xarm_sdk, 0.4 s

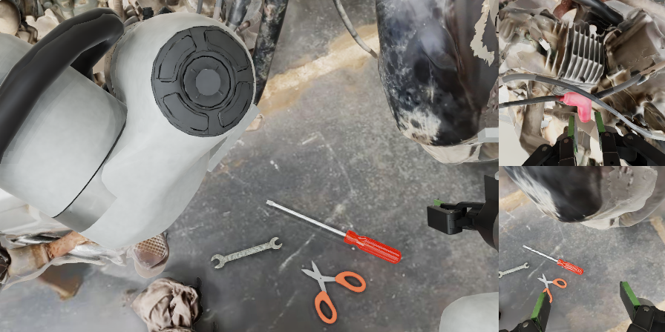R 350 -371 395, 47 -1 -88, -1 -100 1, 88. L 508 64 592, 55 28 -79, -71 65 -27, 26. Camera 138 -37 1183, 36 -4 -93, -11 -99 0
right.set_servo_cartesian([350.4, -370.9, 394.6, 179.4, -27.8, -0.3])
right.set_gripper_position(850)
left.set_servo_cartesian([508.0, 63.9, 591.8, -161.3, 33.6, -121.8])
left.set_gripper_position(253)

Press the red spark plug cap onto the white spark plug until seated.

left.set_servo_cartesian([514.7, 67.4, 582.5, -161.2, 33.6, -121.7])
left.set_gripper_position(250)
